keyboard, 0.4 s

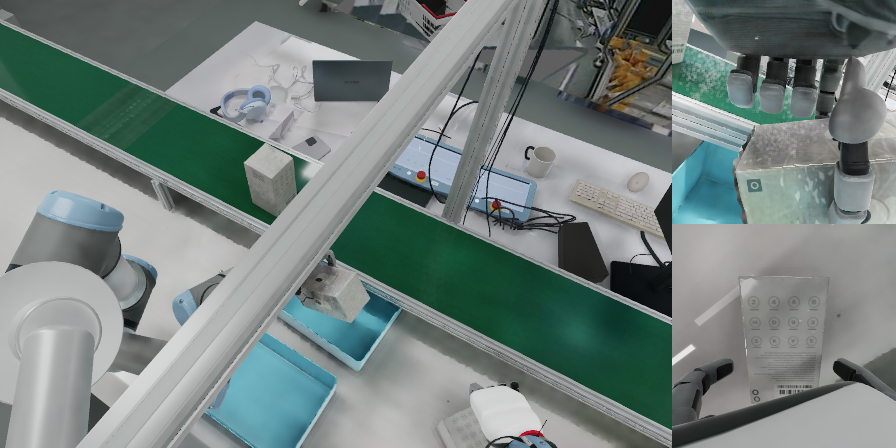R 341 1149 269, -1 100 -1, -38 0 92, 100, tips -28 59 215, -29 181 214, -33 93 138, -54 91 136, -77 93 132. L -41 1056 573, 51 85 -17, 50 -13 85, 84, tips 5 75 206, 5 181 205, 21 107 130, 41 110 127, 63 116 119. Camera 1278, 0 82 58, 100 0 0

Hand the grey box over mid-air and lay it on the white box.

R> z6 L> d82 r77 s57 k17 e2 l23 x46
